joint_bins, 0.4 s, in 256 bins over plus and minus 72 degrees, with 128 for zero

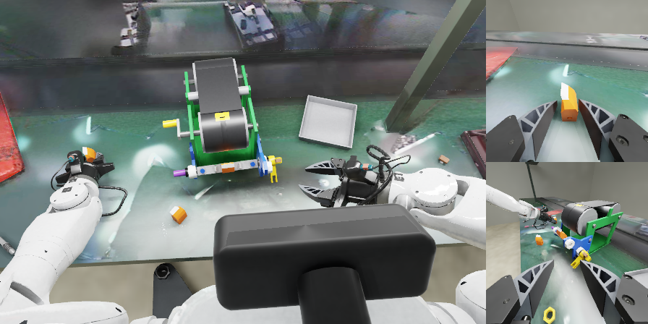R joints -56 -13 12 -109 51 -12 18, 359 -127 170, 42 81 -41, 89 -46 0, 46. L joints 75 -47 -53 -59 -62 -4 12, 541 464 24, 84 21 -50, 25 -97 0, 46. Camera 11 48 872, 50 -3 -87, -5 -100 0

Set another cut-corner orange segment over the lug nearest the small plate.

128 128 128 128 128 128 128 132 128 128 128 128 128 128 128 8
